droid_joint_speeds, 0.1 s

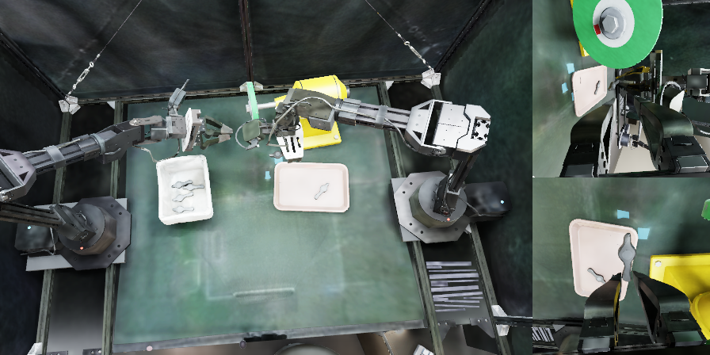R joints -25 12 -2 7 78 -31, 155 -83 138, -11 2 -99, 99 8 -11, 14. L joints 40 -8 43 -106 35 32, 192 72 200, 9 -93 -35, 6 -34 94, 22. Camera -221 -6 1044, 32 -1 -95, -7 -100 -1

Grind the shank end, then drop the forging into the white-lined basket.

[-0.07, 0.17, -0.45, 0.06, 0.19, -0.10, 1.00, -0.01, 0.09, 0.02, -0.32, 0.11, 0.32, 0.62]
